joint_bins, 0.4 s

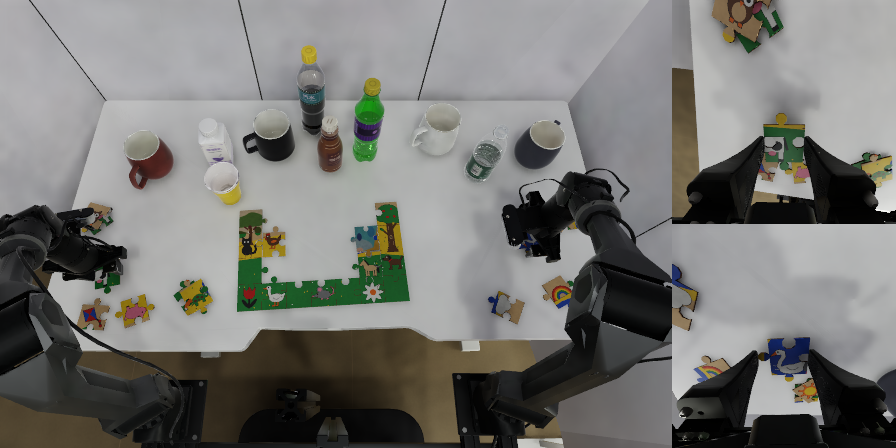R joints -20 103 -64 -1 53 -114, 312 -421 36, 2 -2 -100, 100 9 2, 63. L joints 31 95 -57 -1 56 20, 250 454 41, -2 -1 -100, 20 -98 1, 49. Camera 0 -8 850, 39 -1 -92, -1 -100 0

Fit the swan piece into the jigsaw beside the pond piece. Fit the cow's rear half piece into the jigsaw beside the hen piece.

128 128 128 128 128 128 146 89 114 145 129 124 92 110
